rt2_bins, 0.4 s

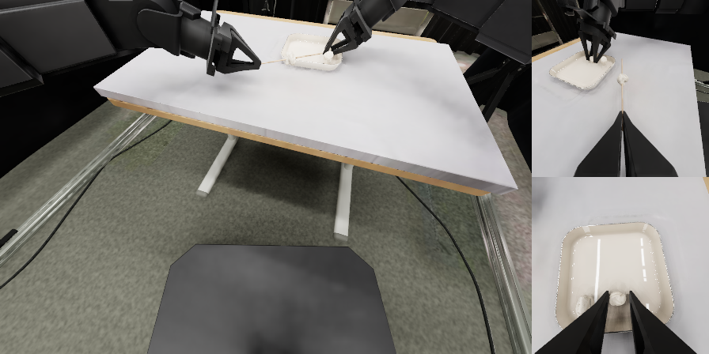R 729 -134 18, 19 58 -79, 95 -32 -1, 29. L 595 50 46, 16 -88 -44, -98 -18 1, 1. Base. Camera 219 24 226, 51 0 -86, 2 -100 1

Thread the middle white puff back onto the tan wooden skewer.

0 128 128 128 127 128 129 206 128 128 128 128 128 128 255 128 128 128
